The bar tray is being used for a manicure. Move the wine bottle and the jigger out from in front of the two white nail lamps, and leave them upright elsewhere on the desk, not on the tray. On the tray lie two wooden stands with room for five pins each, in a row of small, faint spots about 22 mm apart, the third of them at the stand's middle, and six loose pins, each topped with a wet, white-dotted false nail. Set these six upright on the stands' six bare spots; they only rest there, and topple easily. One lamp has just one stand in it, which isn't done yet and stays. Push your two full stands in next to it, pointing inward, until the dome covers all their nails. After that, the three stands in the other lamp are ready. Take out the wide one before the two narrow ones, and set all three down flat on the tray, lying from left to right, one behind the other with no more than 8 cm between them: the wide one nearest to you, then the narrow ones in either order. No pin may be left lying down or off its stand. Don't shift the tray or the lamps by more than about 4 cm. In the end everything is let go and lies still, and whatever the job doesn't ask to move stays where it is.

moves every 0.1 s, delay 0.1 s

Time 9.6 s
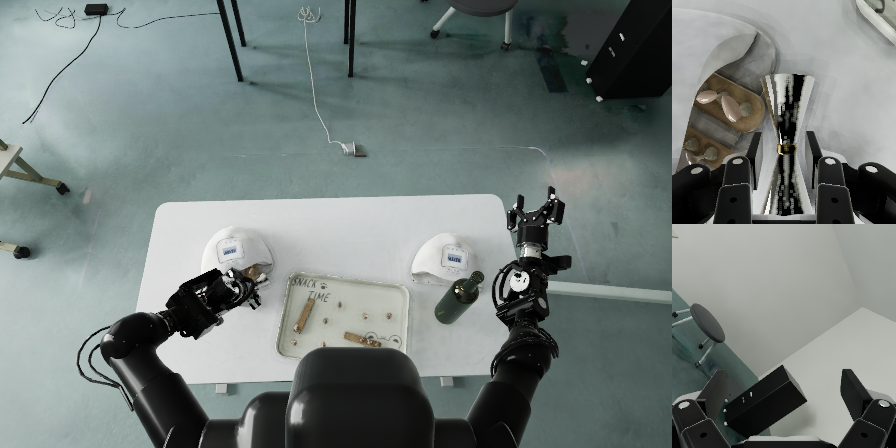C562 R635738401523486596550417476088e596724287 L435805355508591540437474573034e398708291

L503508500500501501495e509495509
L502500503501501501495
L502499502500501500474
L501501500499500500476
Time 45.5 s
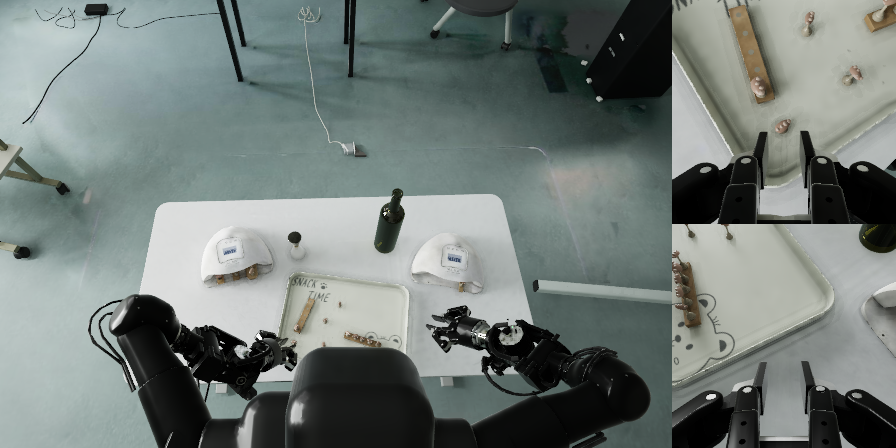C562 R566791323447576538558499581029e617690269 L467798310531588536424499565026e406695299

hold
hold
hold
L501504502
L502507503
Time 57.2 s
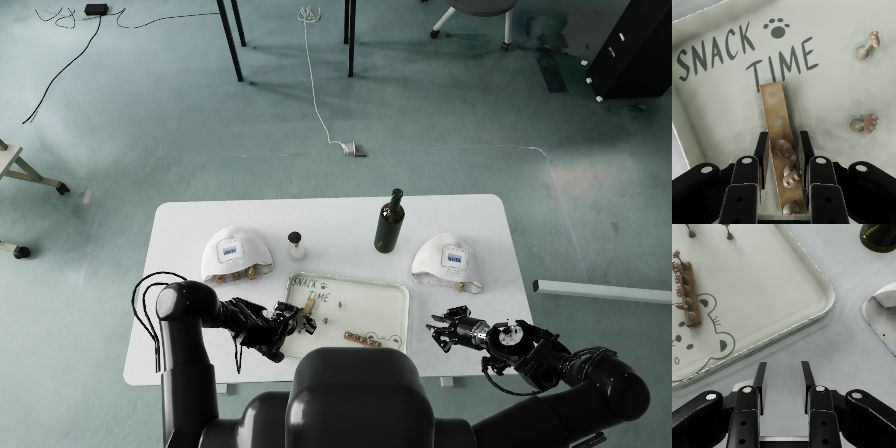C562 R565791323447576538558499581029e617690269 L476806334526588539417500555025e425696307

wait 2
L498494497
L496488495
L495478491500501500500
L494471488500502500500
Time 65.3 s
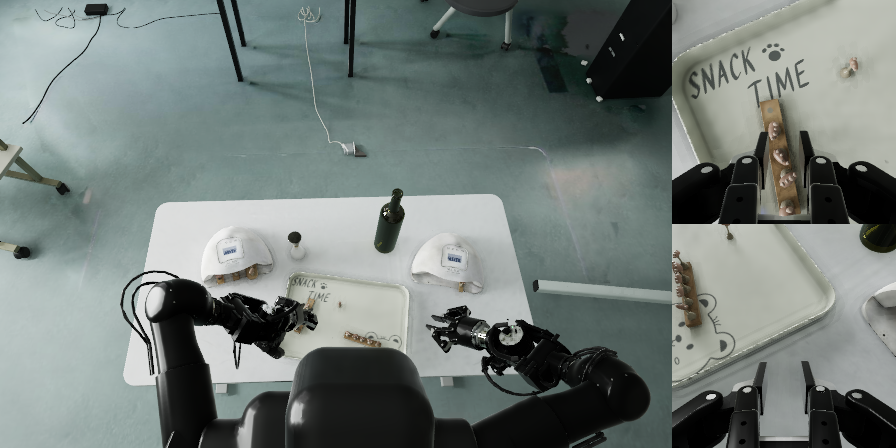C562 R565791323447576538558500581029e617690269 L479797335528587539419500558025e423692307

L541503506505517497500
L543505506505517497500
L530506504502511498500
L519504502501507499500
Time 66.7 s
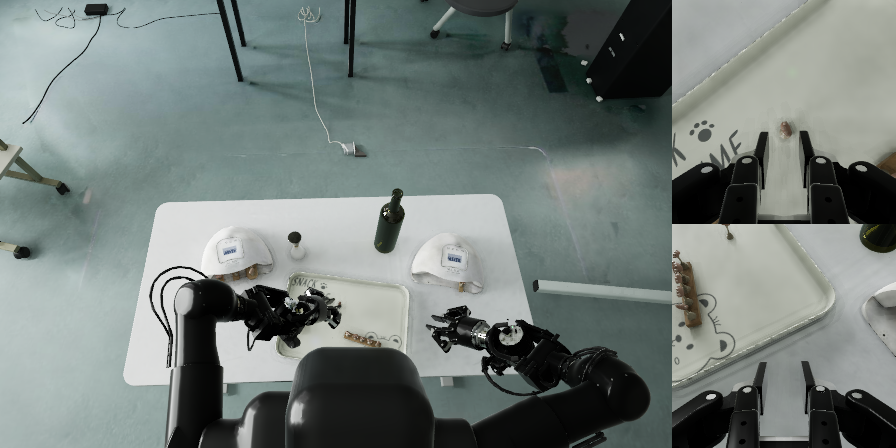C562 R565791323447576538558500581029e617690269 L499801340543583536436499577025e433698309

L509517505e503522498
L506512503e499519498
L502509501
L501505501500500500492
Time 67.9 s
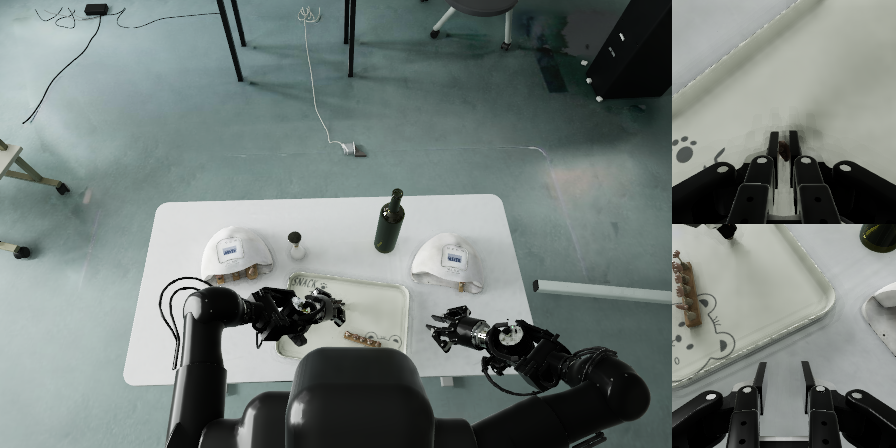C562 R565791323447576538558500581029e617690269 L503808342544582536437500577010e434707308

L500492500
L500485500
L494473503500497499500
L487466505500494499500
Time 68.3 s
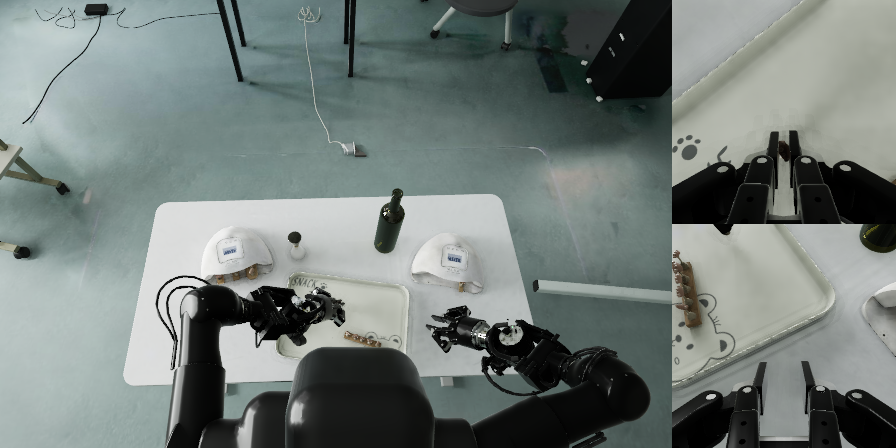C562 R565791323447576538558500581029e617690269 L502804341543583536436500577010e432704308

L469475508501487500500
L454487509501482500500e464495491
L454496506500482500500e467501490
L460500506500484499500
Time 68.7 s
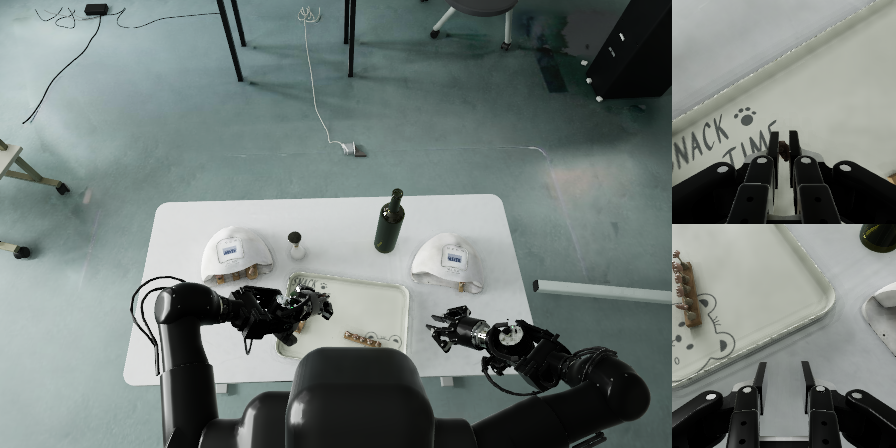C562 R565791323447576538558500581029e617690269 L489796344535583544423499564010e423699306

L478505503500491499500
L490509501500496500500
L497507500
L501502500
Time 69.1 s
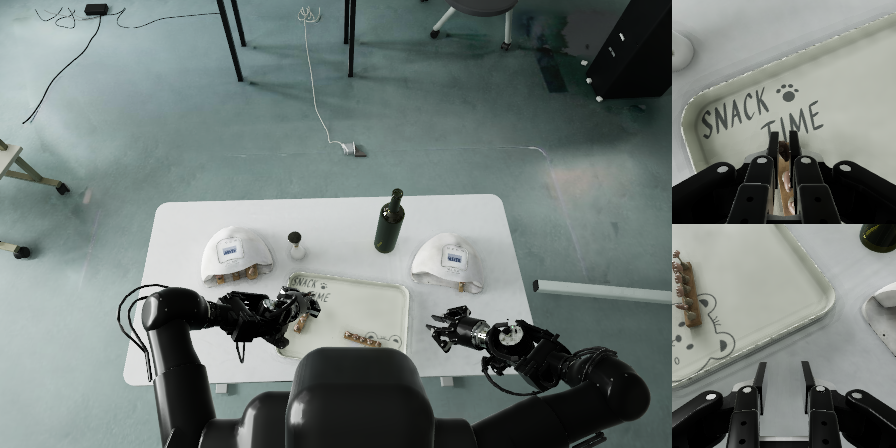C562 R565791323447576538558500581029e617690269 L480799345530583547416500554010e417700304

L502500501
L502499501
L502499500
L502499500
L502500500
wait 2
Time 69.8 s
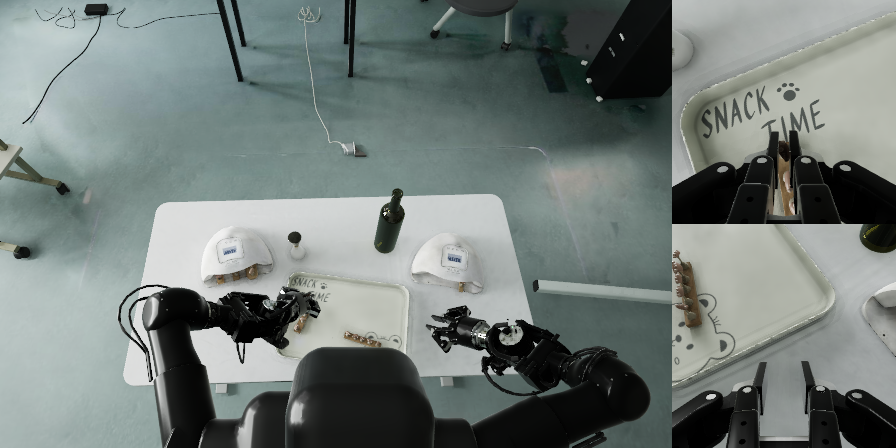C562 R565791323447576538558500581029e617690269 L480799345530583548416500554010e417701304

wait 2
L500504501
L500509500
L500513499
L500516498
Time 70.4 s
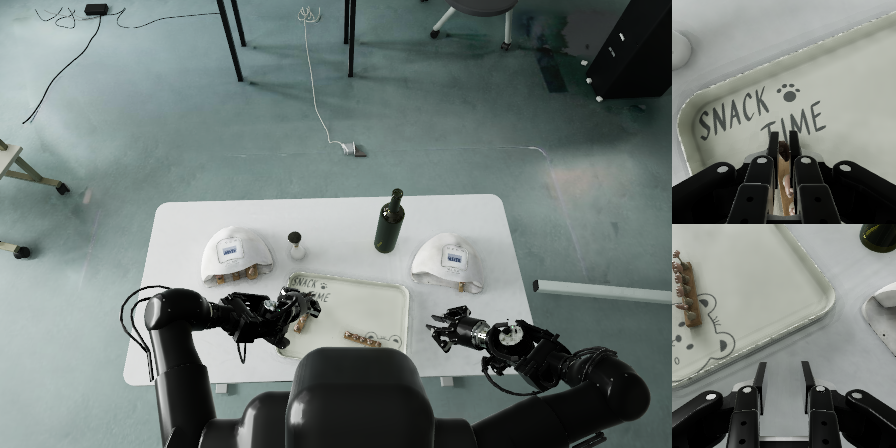C562 R565791323447576538558500581029e617690269 L480801346530582548416500554010e418703305

L500513498
L500510498
L500506499
L500503499e506496503
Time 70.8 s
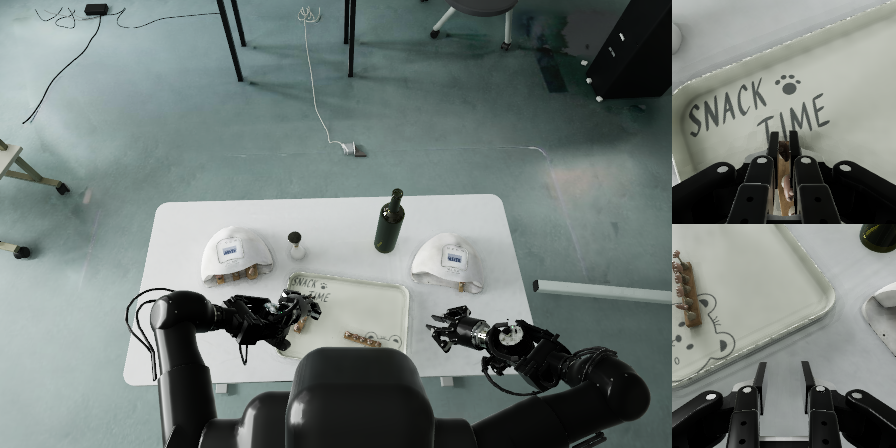C562 R565791323447576538558500581029e617690269 L481805345530582548416500554010e419705305

L500501499500500500516e506494503
L501499501500501500516
L500500500500500500511
hold
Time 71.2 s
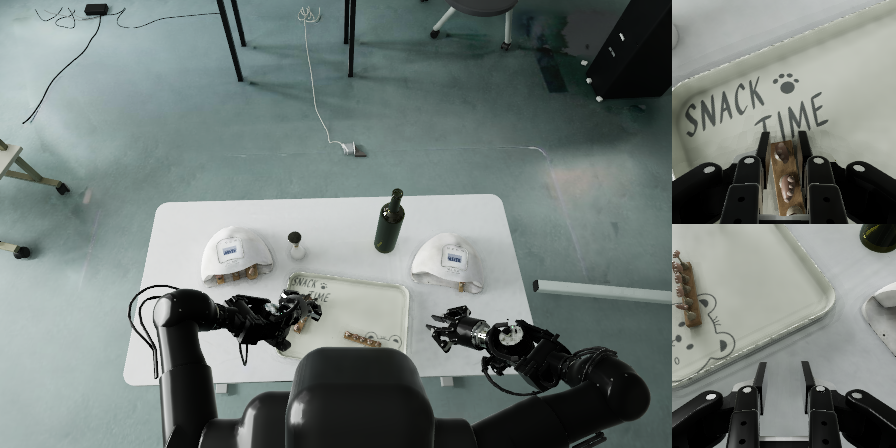C562 R565791323447576538558500581029e617690269 L481805345530582548416500554024e421705305

hold
hold
hold
L498494495
L496487492
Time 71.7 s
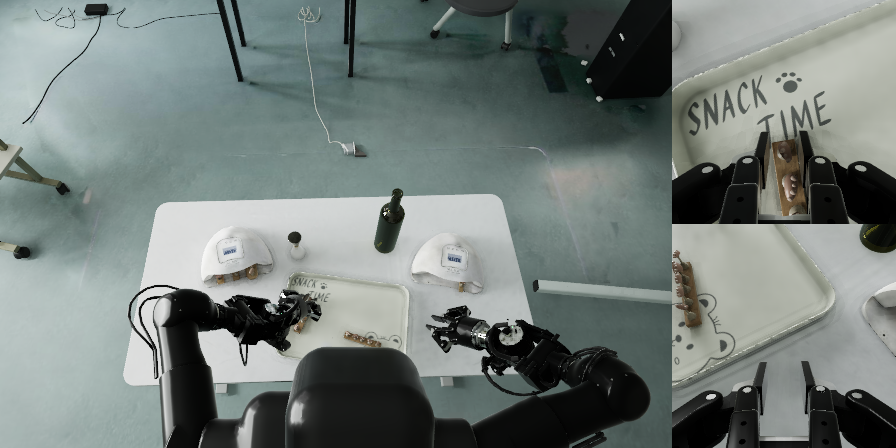C562 R565791323447576538558500581029e617690269 L481805345530582548416500554024e420704305

L489475487
L485467482
L483473474497495502500
L482481467494490504500e497476498
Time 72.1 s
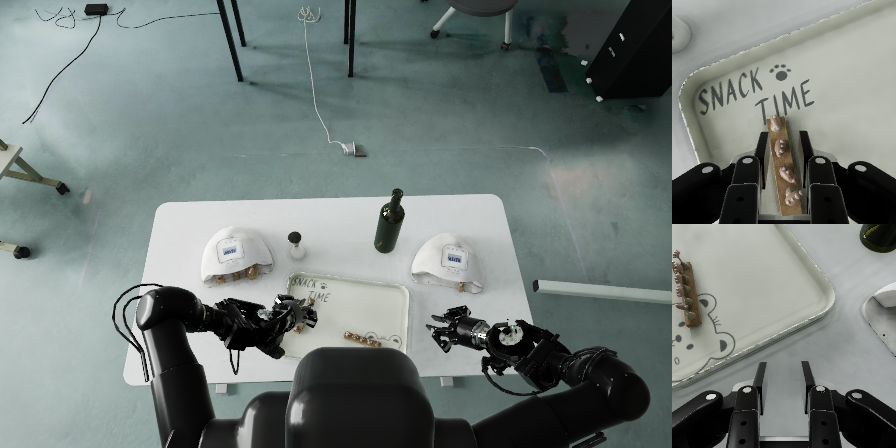C562 R565791323447576538558500581029e617690269 L477796337529583547415500553024e416697304

L486493463493490503507e506484502
L488501464494492504507
L492507473495494503505
L498506484497498501500
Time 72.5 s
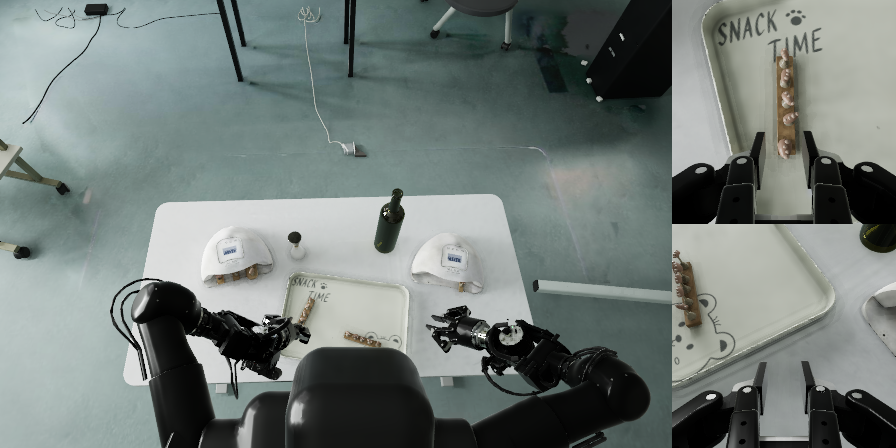C562 R565791323447576538558500581029e617690269 L471794323518589542408500540030e417691305

L499504494
L499502498e508496503
Le508495502
L501498502
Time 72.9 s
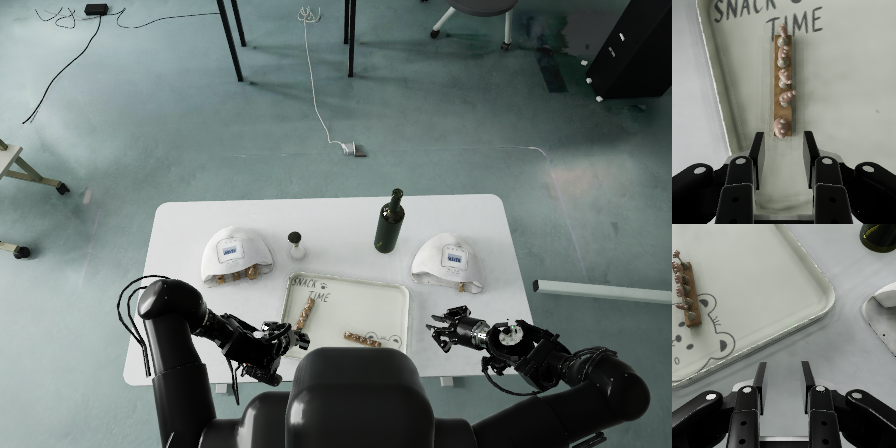C562 R565791323447576538558500581029e617690269 L470796320517590540408500539031e420690306

hold
hold
hold
L501505502
L502510504
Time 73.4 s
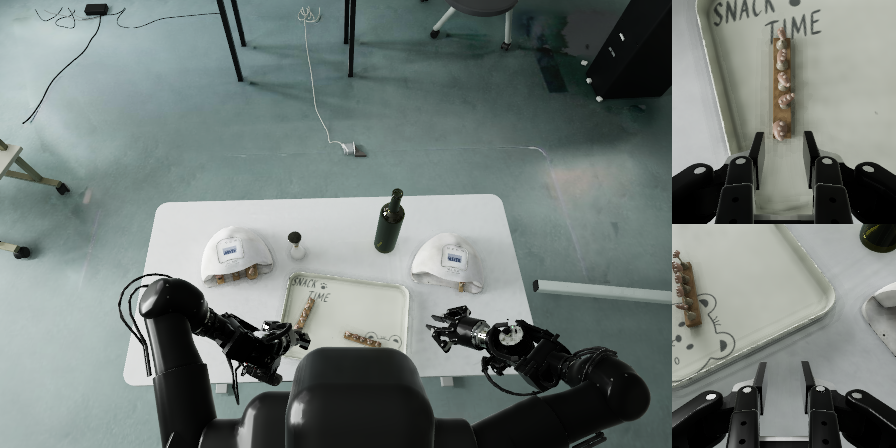C562 R565791323447576538558500581029e617690269 L470796320517590541408500539031e421690306

L503517507
L504522509e517512505
L504524509e518513505
L506522509
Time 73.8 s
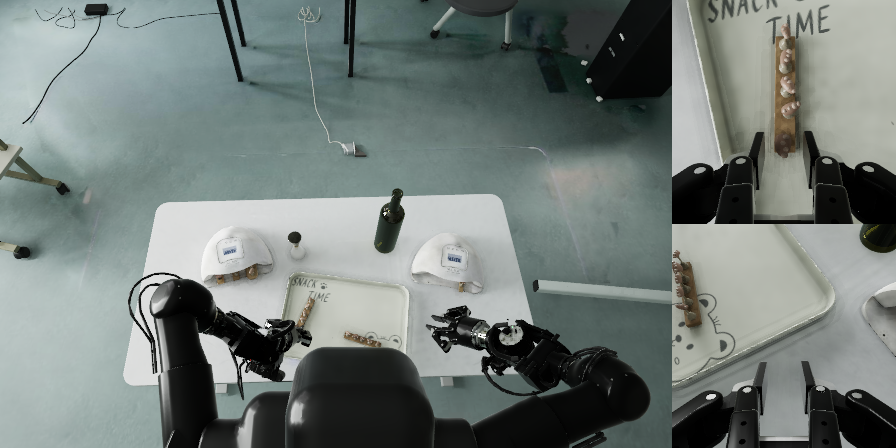C562 R565791323447576538558500581029e617690269 L471803324517590541408500538031e424694307

L503517506
L502512503
L501506501500500501488
L501503500500500500488
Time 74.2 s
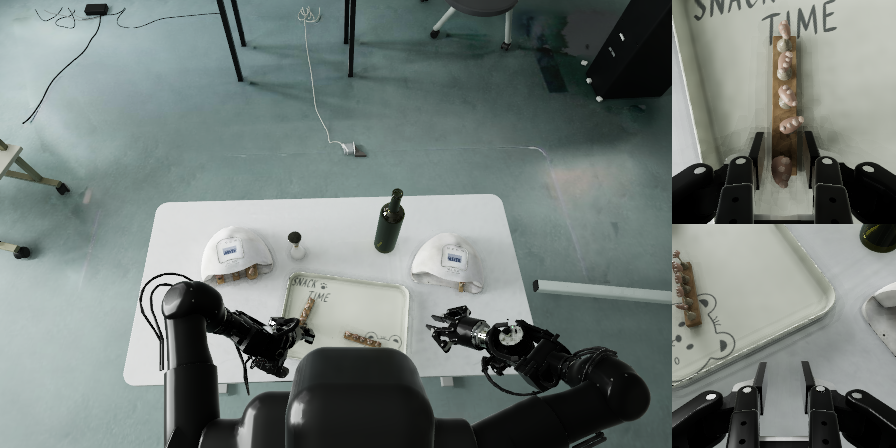C562 R565791323447576538558500581029e617690269 L472808326517590541408500539029e427699308

L500501500500500500480
L500501500500500500486
L500501500500500500490
L500500500500500500490
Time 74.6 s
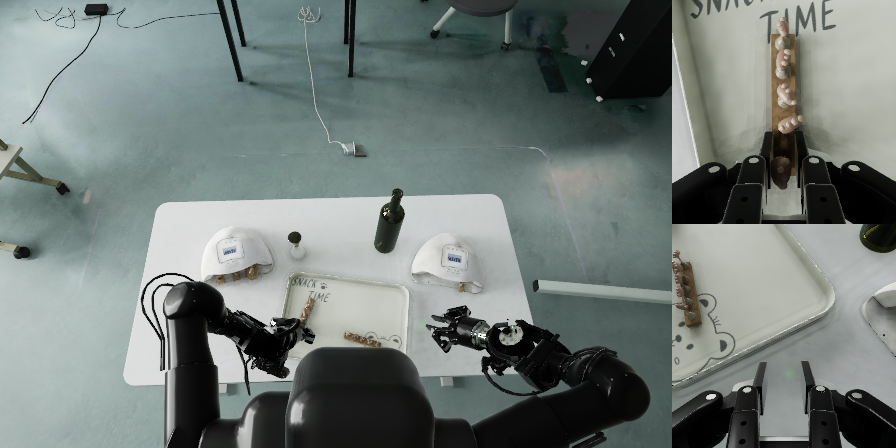C562 R565791323447576538558500581029e617690269 L473809326517590541408500539018e428699308

L500500500500500500490
hold
L500495500
L500489500500501500490
L500489500500507500490
L501492501500512500490
L500496501500517500490
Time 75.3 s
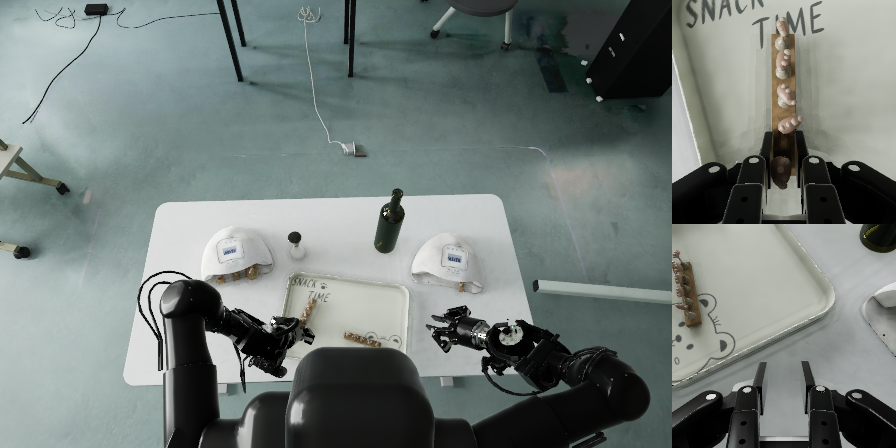C562 R565791323447576538558500581029e617690269 L473806326520590539411500545018e427696308

L501498502501522500490
L500499503501524500490
L501498503501524500490
L500498503501524500490
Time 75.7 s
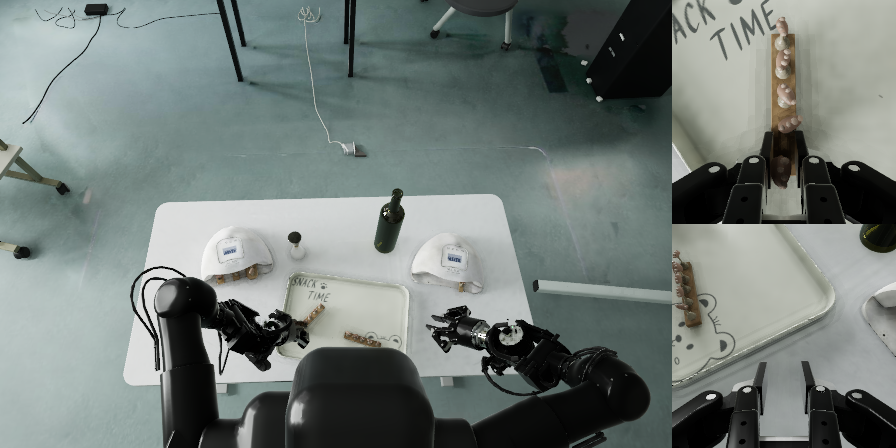C562 R565791323447576538558500581029e617690269 L474806325532590530431501572018e426692307

L500498503501524500490
L500499503501524501490
L501499503501524501490
L502499502500524500490e501500500
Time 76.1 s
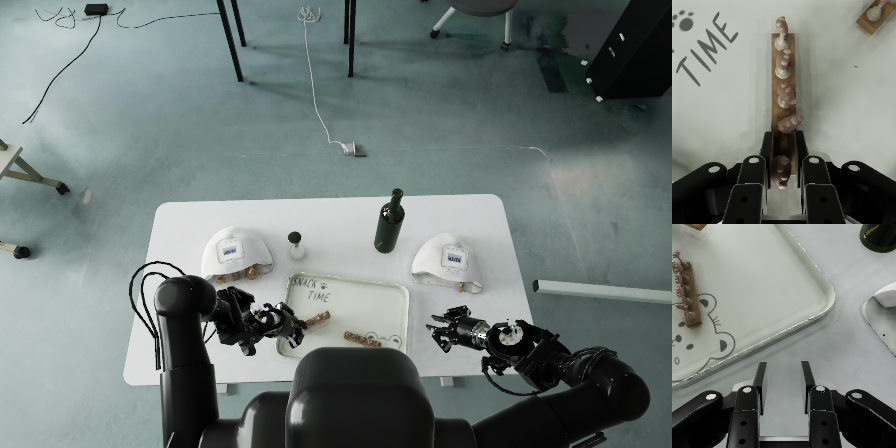C562 R565791323447576538558500581029e617690269 L474806324541590517462500592018e427689307

L502499502500525500490e502503501
L501500502501523500490
L502500501501523500490
L503501500500520500490
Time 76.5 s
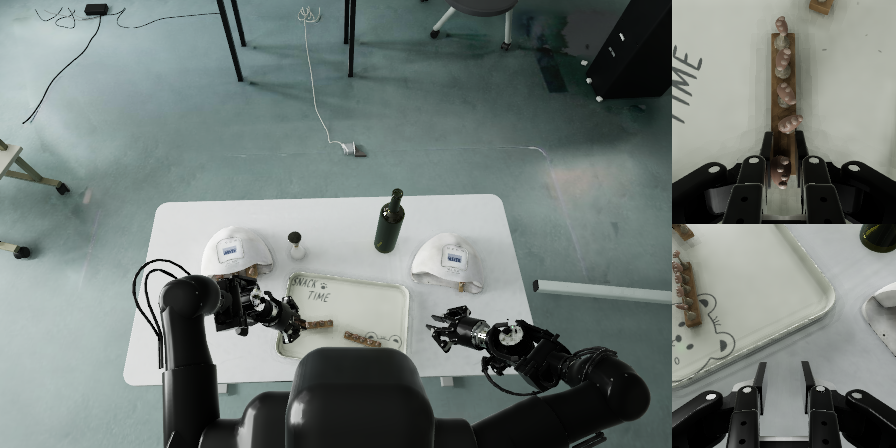C562 R565791323447576538558500581029e617690269 L475806324544590501497500600018e429690308

L502501501500516500490
L501500500500510500490
L501500500500506500490
L501500500500503500490
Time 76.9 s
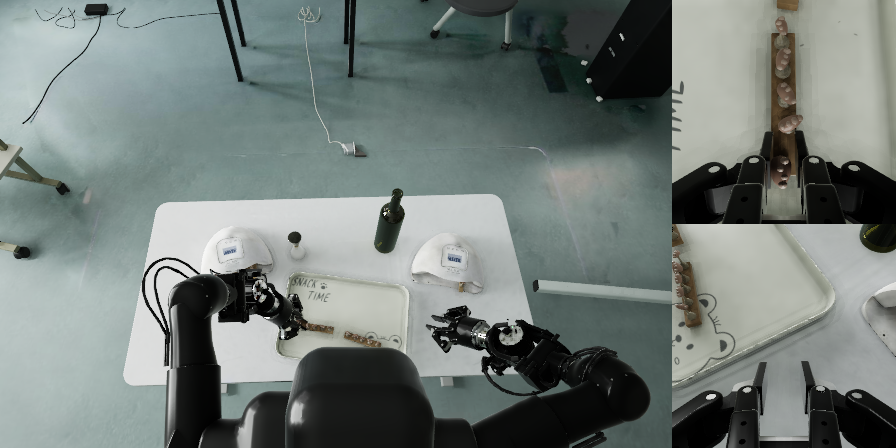C562 R565791323447576538558500581029e617690269 L475806324544590492517500599018e432691308

Le496502499
Le495501499
hold
hold
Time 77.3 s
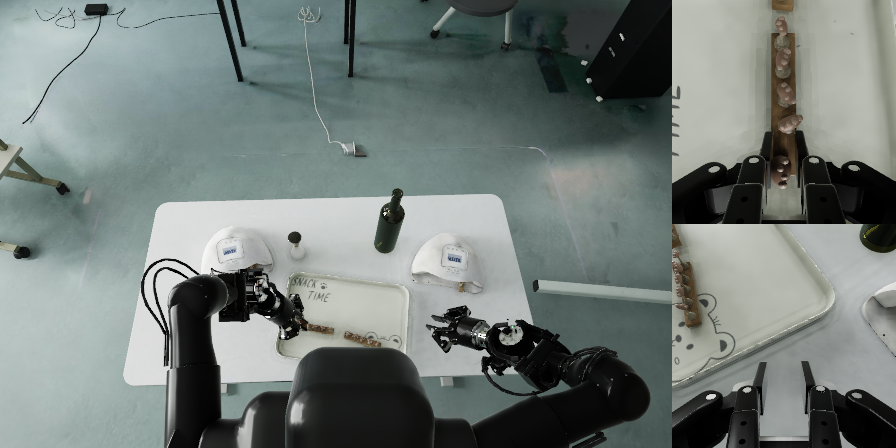C562 R565791323447576538558500581029e617690269 L476806324543590492519500598018e432692308

hold
hold
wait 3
L500503499
L500506499
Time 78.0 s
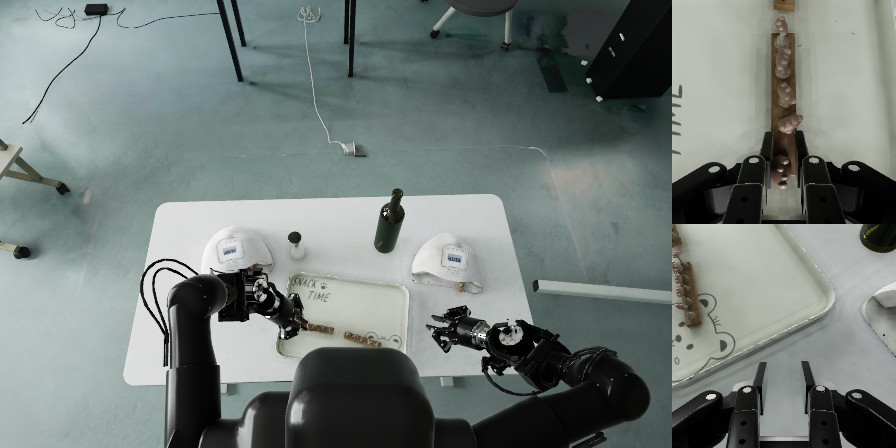C562 R565791323447576538558500581029e617690269 L475806324543590492519500598018e431692308

L501508500
L502508500
L502505500
L502502499
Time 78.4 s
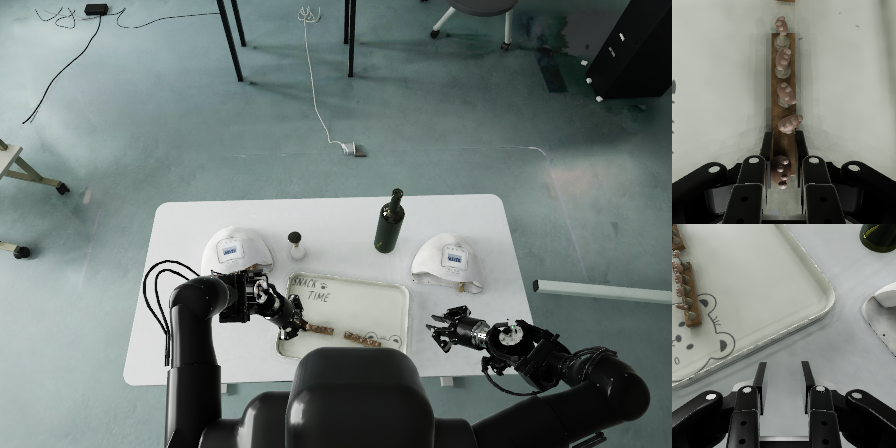C562 R565791323447576538558500581029e617690269 L475808324543590492518500598018e432694308

L502501500501501500514
L502501499500501500512
L501501499500500500509e496502499
L501500499e495502499
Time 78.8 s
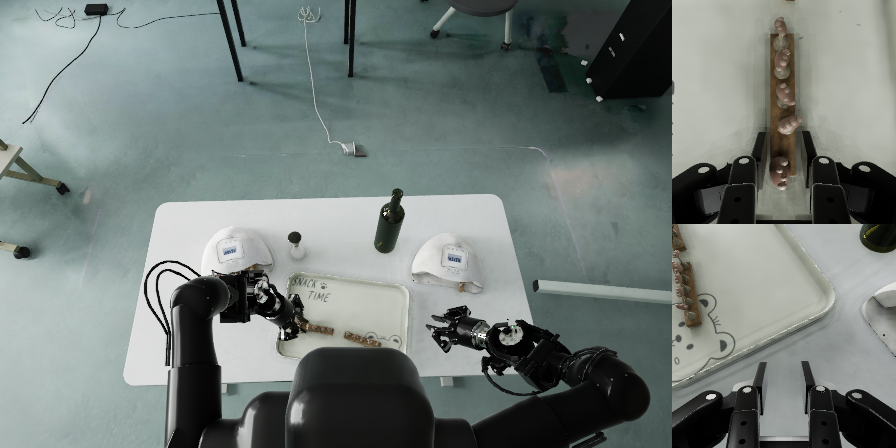C562 R565791323447576538558500581029e617690269 L476809324543590492519500598028e432695308

hold
hold
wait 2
R492502495500497501500 L497494501
R483505491501494502500 L494487501
